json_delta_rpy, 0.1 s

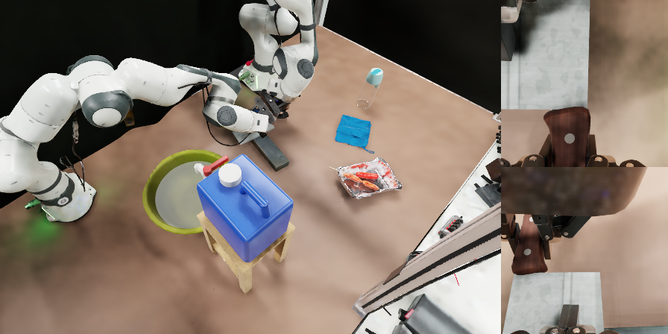R 248 267 58, -12 66 -74, 94 -17 -31, 1. L 213 361 53, -40 0 -92, -91 14 40, 28. Camera 842 -366 1004, -41 39 -82, 68 73 0

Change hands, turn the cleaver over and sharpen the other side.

{"right": {"position": {"x": -1.6, "y": -1.2, "z": 1.2}, "rotation": {"roll": -0.2, "pitch": 0.0, "yaw": -0.1}, "grip": 0.00}, "left": {"position": {"x": -0.2, "y": 0.3, "z": -0.2}, "grip": 0.00}}
